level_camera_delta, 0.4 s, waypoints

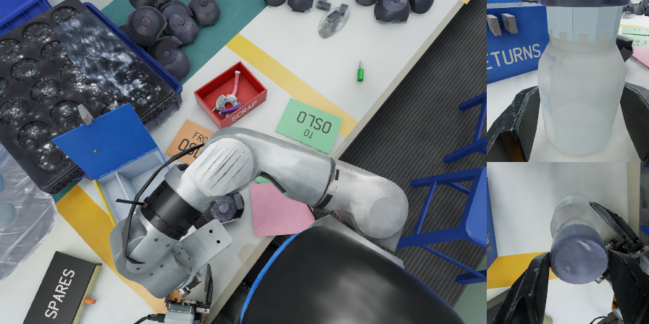R -100 575 -9, 0 100 0, 62 0 -79, 42. L -101 653 -14, 9 3 100, 100 0 -9, 55. Camera 690, 0 95 31, 100 0 0

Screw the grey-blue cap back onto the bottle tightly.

R500511501500501500489 L500500500499501500485
